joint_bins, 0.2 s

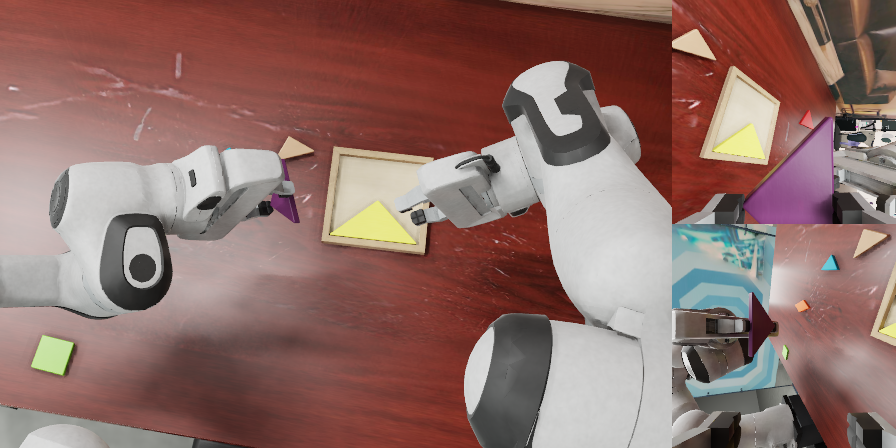R joints -10 25 6 -117 53 92 -11, 484 -89 201, -39 84 -37, 16 -33 -93, 60. L joints 84 61 -76 -155 13 181 30, 469 94 189, 35 -77 -52, 22 -48 85, 47. Camera 91 -64 1226, 33 6 -94, 19 -98 0

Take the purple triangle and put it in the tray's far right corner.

126 124 133 112 155 131 122 198 134 157 132 132 131 105 147 133
